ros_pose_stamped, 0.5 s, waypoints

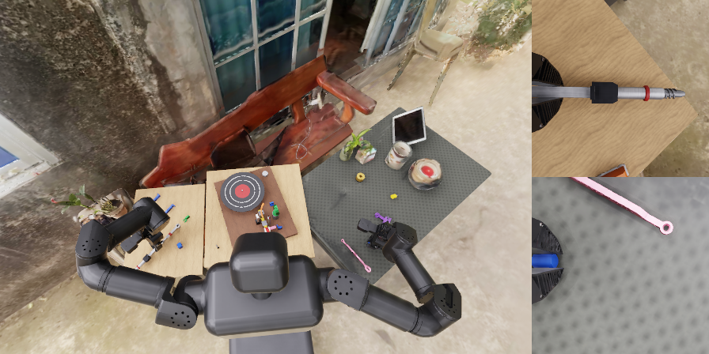R 208 -525 14, 4 8 -100, 87 -49 0, 14. L 271 485 60, -20 18 -96, 68 74 0, 12. Camera -93 -20 1300, 49 -3 -87, -9 -100 -2
right_pose: {position: {x: 0.2078, y: -0.5247, z: 0.0143}, orientation: {x: -0.862, y: -0.505, z: -0.040, w: 0.024}}
right_gripper: {position: 0.0137}
left_pose: {position: {x: 0.2706, y: 0.4854, z: 0.0602}, orientation: {x: -0.360, y: -0.923, z: -0.051, w: 0.126}}
left_gripper: {position: 0.0121}

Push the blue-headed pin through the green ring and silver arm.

right_pose: {position: {x: 0.2086, y: -0.5243, z: 0.0439}, orientation: {x: -0.862, y: -0.505, z: -0.040, w: 0.023}}
right_gripper: {position: 0.0000}
left_pose: {position: {x: 0.2705, y: 0.4853, z: 0.0601}, orientation: {x: -0.360, y: -0.923, z: -0.052, w: 0.126}}
left_gripper: {position: 0.0000}
